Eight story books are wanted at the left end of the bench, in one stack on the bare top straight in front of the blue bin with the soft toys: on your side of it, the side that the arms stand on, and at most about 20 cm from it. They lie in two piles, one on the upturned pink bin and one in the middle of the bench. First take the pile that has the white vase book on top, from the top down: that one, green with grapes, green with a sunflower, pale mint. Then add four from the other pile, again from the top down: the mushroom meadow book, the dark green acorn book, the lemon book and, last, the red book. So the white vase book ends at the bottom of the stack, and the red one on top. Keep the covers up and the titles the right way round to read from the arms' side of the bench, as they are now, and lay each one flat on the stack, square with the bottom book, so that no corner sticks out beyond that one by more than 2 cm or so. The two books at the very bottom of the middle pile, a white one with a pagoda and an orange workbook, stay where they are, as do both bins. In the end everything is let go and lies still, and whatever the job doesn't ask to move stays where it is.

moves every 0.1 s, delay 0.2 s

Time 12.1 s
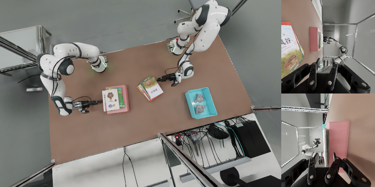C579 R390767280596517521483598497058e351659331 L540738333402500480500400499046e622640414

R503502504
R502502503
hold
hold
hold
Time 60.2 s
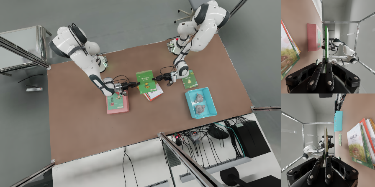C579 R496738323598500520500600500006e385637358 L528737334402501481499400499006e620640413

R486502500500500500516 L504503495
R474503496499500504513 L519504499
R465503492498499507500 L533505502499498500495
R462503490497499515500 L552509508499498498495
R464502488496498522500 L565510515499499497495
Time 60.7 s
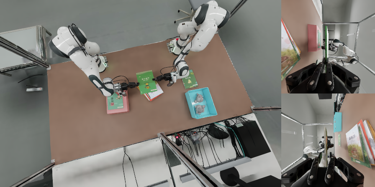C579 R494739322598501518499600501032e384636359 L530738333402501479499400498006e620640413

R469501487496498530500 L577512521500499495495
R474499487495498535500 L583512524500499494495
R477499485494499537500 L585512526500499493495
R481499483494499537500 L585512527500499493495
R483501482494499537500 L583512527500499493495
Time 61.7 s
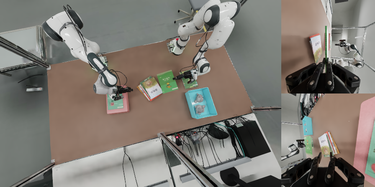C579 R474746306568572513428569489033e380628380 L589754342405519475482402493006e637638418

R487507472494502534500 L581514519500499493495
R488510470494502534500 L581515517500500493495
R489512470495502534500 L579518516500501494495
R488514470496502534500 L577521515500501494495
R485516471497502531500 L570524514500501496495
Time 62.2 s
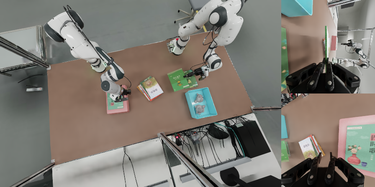C579 R466747297528596504405528485033e382629378 L622760350409531473471405490006e645639421

R483517472497502529500 L564526513499502498495
R479522478497502523500 L554527513499503499495
R476525483497501518500 L548527513498503500495
R473528490498501512500 L543527512498503501495
R469529495498501508500 L540526512498504502495
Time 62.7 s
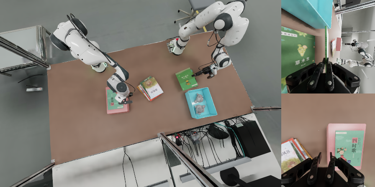C579 R461753291494600500401494486033e387633367 L648768356412537471465407487006e655644419

R469528499498501506500 L534522511498504502495
R469527501497501504500 L530519510498504502495
R475522501497500503500 L522514508498503501495
R480516500497500503500 L515510507497503501495
R485508498497500503500 L508505506497503501495
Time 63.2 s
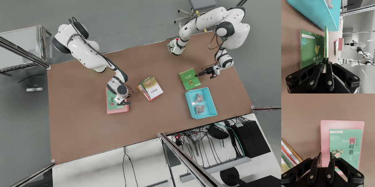C579 R452763291487599501402488486033e388635364 L661776359412537472465407486006e663652415

R489504496496500503500 L503502505497504501495
R491501495496500503500 L501500505498504501495
R491501495496500503500 L500500505498503501495
R491501495496500503500 L500500505498503501495
R491501495497500502500 L499500505498503501495
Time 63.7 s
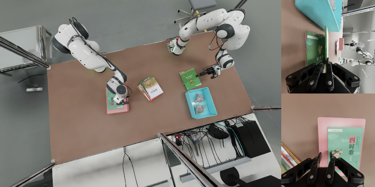C579 R450766292487599501402487486033e388635364 L664778359412537472465407487006e666655414

R493501497497500502500 L500501504498503501495
R494500498 L501501503
R496499499 L501501501
R498498500
R499498501
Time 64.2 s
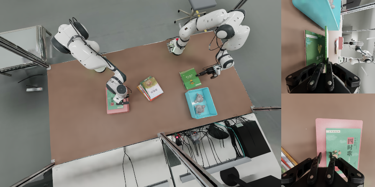C579 R448766290485599498402485487033e388635364 L664778361411536474465407489006e666655413

R500498501
hold
hold
hold
hold
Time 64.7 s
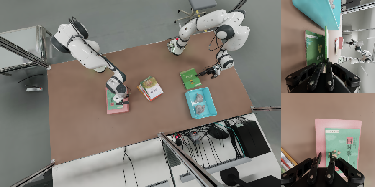C579 R448766290485599498402484487033e388635364 L664778361410536474466407490006e666656413

hold
R500502500 L499500501
R500503500 L499501502
R498506501 L499503504
R497508501 L499505505
R495511501 L499508506500501500495
R495512500 L499510507
R496512499 L499510506
R498511499 L500510504
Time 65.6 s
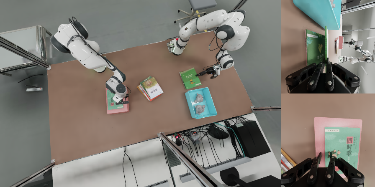C579 R447768291485599498402484487033e388635364 L665779362410536475465407490006e667656413

R500509498 L499509502501500498515
R501508498 L499508500501500496515
R502507497 L498508499502500493532
R502506497 L497509499502500491522
R502506497 L496512499504500488524
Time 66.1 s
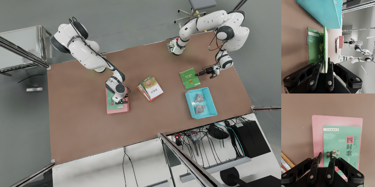C579 R445769292484599497402484487033e388635364 L664780363410536475465407490018e667657412

R501506497 L495514501505500485512
R499506497 L498514503505499483507
R496505497 L501514506506499483500
R494503497 L508508509505498486500
R492501497 L515504511504498490500
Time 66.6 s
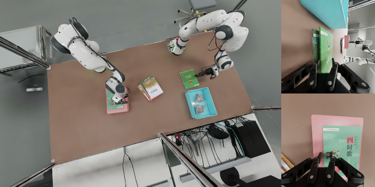C579 R445770291484599498402484487033e388635364 L665786362415548477453412489045e664655412

R490499497 L519499512504498494500
R487499498 L522496512503498496500
R485498498 L519485508503498497500
R482498499 L516473504502498498500
R479498498 L507462501502498499500
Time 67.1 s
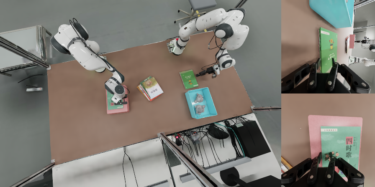C579 R443771290485599498402484488033e388635363 L671787365420556479446417487045e662653413

R475498498 L500455499502497500500
R472498499 L482456495502498501500
R471498499 L466460493501498503500
R472498500 L444468491501498505500
R472498501 L427474488501499507500
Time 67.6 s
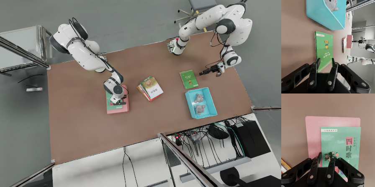C579 R440771289485599497402485489034e387635364 L673775364419555478447416488045e660647418

R473498501 L417477483501498508500
R473498502 L413478480500497509500
R477495502 L413479479500496509500
R480492503 L415479480500496509500
R482485503502498498500 L417480481500495508500
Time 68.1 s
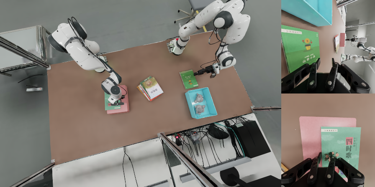C579 R436771288485599497402485489034e385634365 L648765359413545481456411492045e652641421

R483478503502498496500 L419481482501495508500
R475475503504498487506 L420481482501495507500
R469475503505498478506 L420482482501496507500
R460477501505499469510 L420483482501496506500
R453480500504499465500 L420483482501496507500
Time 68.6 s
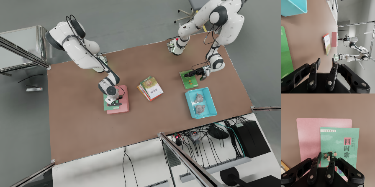C579 R431768287491600499401491488036e382632368 L617757352407531481470405496045e643638422

R452482501503499463508 L421484482502496507500
R454483501502499462505 L422484483502496507500
R459483500502499461509 L423485483502496506500
R463481500503498460505 L423485483502496506500
R468481497503498460509 L423486483502497506500
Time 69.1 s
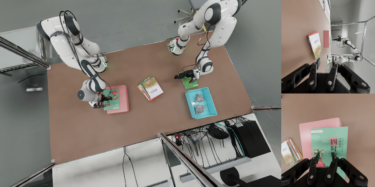C579 R413764286534594506407534490047e373629374 L586748344403517482483401499045e636637421

R471482492502499459500 L423487483502497506500
R477491486502499458506 L428490482502497506500
R480500481501500457500 L433492480502497506500
R485513478501500457500 L444497480502497505500
R488522476500500457500 L453501480502497504500
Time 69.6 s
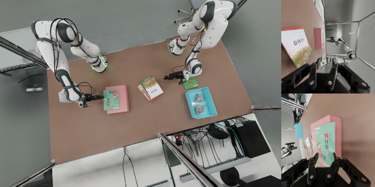C579 R396760290572568512432573495058e364632367 L557739339402505482494400501045e628637419

R493525476499501462500 L466506482503497503500
R495524475498501466500 L476508484503497501500
R499515476497501473500 L486510487503496500500
R502504476496502479500 L492511489503496499500
R505493476494502485500 L495511492503496498500
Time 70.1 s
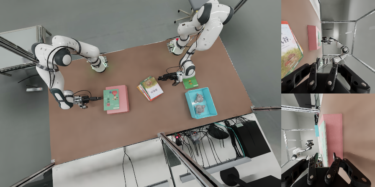C579 R389771290594532516468595502058e353648341 L542735336401499483501400502045e625639415

R506485477493503490500 L496511493503496498500
R506481479492503492500 L496511493503496498500
R506480480492504493500 L496511493503496498500
R505481482493504493500 L495509495502497499500
R505482483493504493500 L496507498
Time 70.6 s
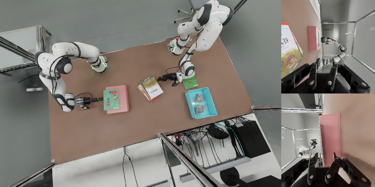C579 R389775288596522517477597503058e348658333 L541736334402499482501400501045e625639414

R504485487494503494500 L498504499
R502490492496502496500 L500501499
R501494496
R500498499
hold
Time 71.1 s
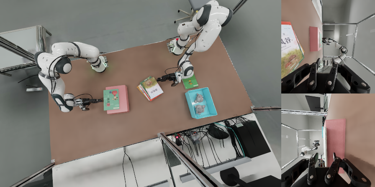C579 R390771284598517513483599498058e348658334 L540738334402500480500400499045e624640413

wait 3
R504500501
R507500502
R515500503500501501500
R522500504
R528501506501502502500
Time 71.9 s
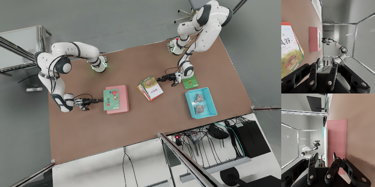C579 R391770283598516513484599498058e348658334 L540738333402500480500400500045e624640413

R532502508501502503500
R529501509501502503500
R524498509500502504500
R513495507500502504492
R504493505500502504492
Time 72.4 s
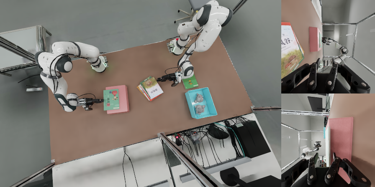C579 R400769284598514511486599498058e350656334 L540738333402500480500400500045e624640413

R497492504500502503475
R493494503501502503482
R492496503501501503468
R492497503502501503482
R494497504502501502472
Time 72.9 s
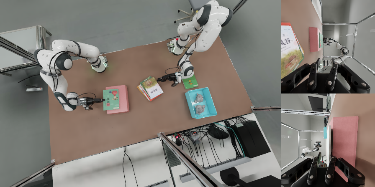C579 R402766284598515510485599497034e352653337 L540738333402500480500400500045e624640413

R494496505502501502486
R496485505503500500482
R497474506503500498493
R502460511503499495493
R507449517504499494493
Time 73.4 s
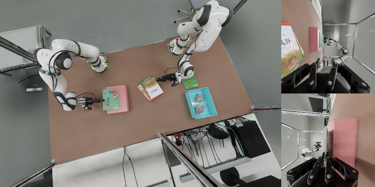C579 R401764284598515510485599496007e352651338 L540738333402500480500400500045e624640413

R518447532504497493493
R528449545505496493493
R542455557505494494493
R552461565505493495493
R564469561504494496493
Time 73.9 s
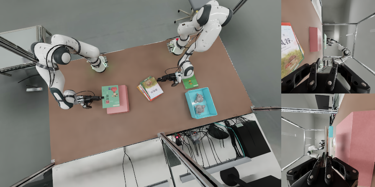C579 R405748290599506513495600496007e354645345 L540738333402500480500400500045e624640413

R572475554503496498493
R581484542
R586493534
R588498529
R588500527
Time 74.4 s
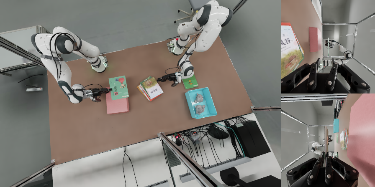C579 R430738308598498520502600500007e362637355 L540738333402500480500400500045e624640413

R587501525
R586501523
R581500521
R577500520
R568499515
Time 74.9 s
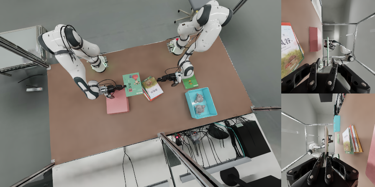C579 R465738317598499520501600501007e374635359 L540738333402500480500400500045e624640413

R562499510
R551500506
R544501503
R533503500
R526504498
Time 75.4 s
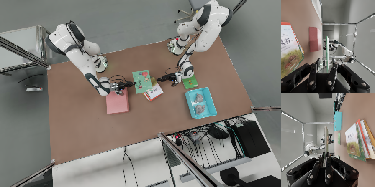C579 R488737324598501520499600500007e382635361 L540738333402500480500400500045e624640413

R517505496
R512504496
R510504496
R509503496
R509502496
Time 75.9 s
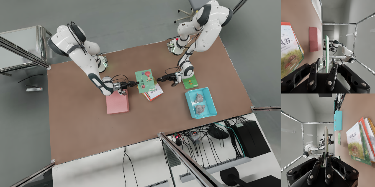C579 R494737325598501520499600500007e384636360 L540738333402500480500400500045e624640413

R509502497
R508502498
R506502499
R503502499
hold
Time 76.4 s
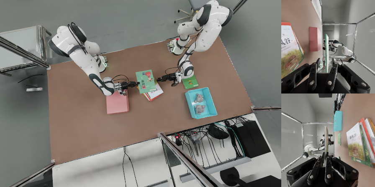C579 R496738324598501520499600500007e384636359 L540738333402500480500400500045e624640414

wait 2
R498499500
R498499500
R498499500
R498499500
R498499500
R499499501
R499499501
R499499501
R499499501 L496501499
R499499501 L492501498
R499499501 L483502497
R499499501 L474502494
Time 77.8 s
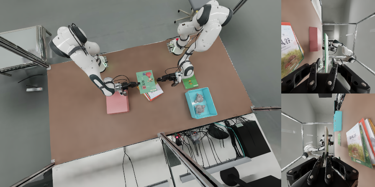C579 R496738324598501520499600500007e385637358 L540738334402500480500400500045e624640414

R499499501 L467504491501499499492
R499499501 L462506487500499499492
R499499501 L465506486500499499487
R499499501 L471507485500499499494
R499499501 L481509484501498500484
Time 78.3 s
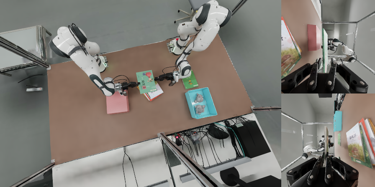C579 R496738324598501520499600500007e385637358 L532737335402500481500400500037e622640414

R499499501 L488509484501498500488
R499499502 L492509485501498500474
R499500502 L493507486500498501484
R499501502 L493506486500498501480
R499501502 L494505487500498501490
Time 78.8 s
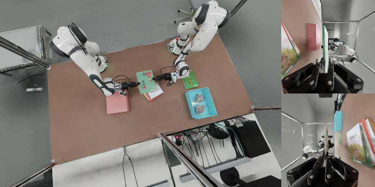C579 R496738324598500520500600500007e385637358 L528737335402501482499400500016e620640413

R499502502500500500514 L495504488500498501494
R501501503500499500512 L497503490500498501494
R497500503500499500524 L502502492500498500494
R492500501500499500515 L507502494
R481501497499499502514 L521502499
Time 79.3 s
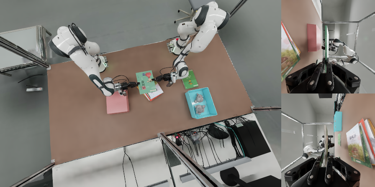C579 R496738324598500520500600500017e385637359 L527738333402500481500400500007e620641411

R471502494499499505500 L534502502
R471505493496497512500 L552505509500500498494
R474507494495496519500 L566507518501501497494
R485510496494495527500 L579509524501501495494
R493510499493494532500 L586508528502500494494
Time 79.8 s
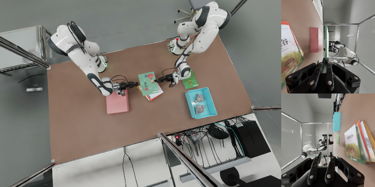C579 R491739323598506520495600497033e383635362 L536741331402502478498400499007e623642411

R500510501492494535500 L588508531502500493494
R505510500491494536500 L587507533502500493494
R508510497490494536500 L586507533502500493494
R508511493490495535500 L584507533502500493494
R511514491490495534500 L583508532502500493494
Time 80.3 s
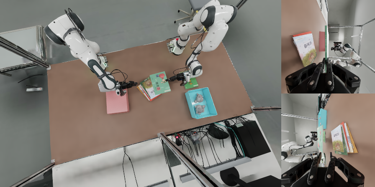C579 R488744324586546524457589485033e382630376 L569750336404512476489401497007e632640415

R514517489490495533500 L583508531503500493494
R522521489489495532500 L582509530503500493494
R530525489488495531500 L582509529503500493494
R541532490488494529500 L582509527502500493494
R549538490488493528500 L583509525502500493494
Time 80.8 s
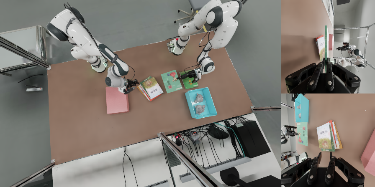C579 R489749326553582520424557468033e385629381 L602757345406523474478403493007e641639419

R551540489489493526500 L581511523502500494494
R550540486490494524500 L578514522502501495494
R539534484493495519500 L571518521502502497494
R529528481495497514500 L565521520502503498494
R517520480497499509500 L556524519502503500494
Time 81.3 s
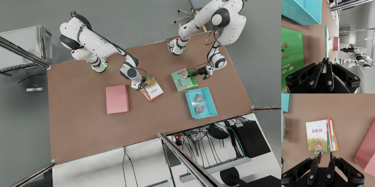C579 R502758329519598509414521453033e396635372 L633762352411534471467406491007e649640421

R509514480498501506500 L549524518502503501494
R504510482498502504500 L544524518501503502494
R502509483498502503500 L541522518501504502494
R502509485498502503500 L536519517501504502494
R501510486498502503500 L532515517501504502494
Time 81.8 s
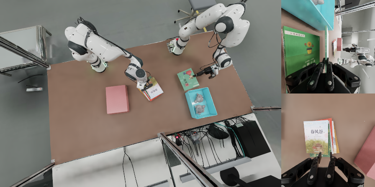C579 R508761328512599507414514450033e404640367 L653771356412537471464407489007e659647417

R503509488499501503500 L523510515501504502494
R504508492 L517505513501504502494
R504505496 L509501512501504502494
R502502499 L505498511501503502494
L503497511501503502494
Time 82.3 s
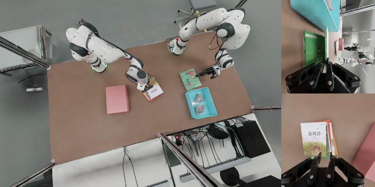C579 R508763324509599506413511451033e405642366 L663777359412537471465407490007e665654414

R498497501 L502496511501503502494
R498497501 L502496511501503502494
R497497501 L502496511501503501494
R497498501 L503497510
R497498501 L502498506
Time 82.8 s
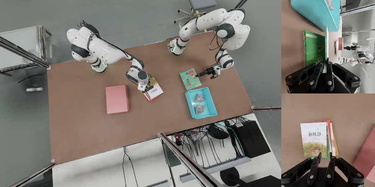C579 R509764324509599506413511451033e406643365 L663777359411536472465407490007e666655414

R497498501 L501499503
R497498501
R497498501
R497499501
R497500501
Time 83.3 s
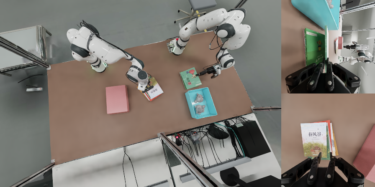C579 R509764324509599506413510451033e406643365 L664776361410536474465407490007e666655414

R497501501
R498501501
hold
hold
hold
